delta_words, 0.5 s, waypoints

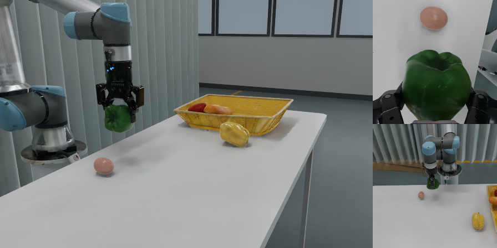R -188 265 994, 0 100 0, -92 0 39, 73. Camera 393, 0 27 96, 100 0 0

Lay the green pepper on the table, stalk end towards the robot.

R left 18 down 15 near 81 cw 37 close 40
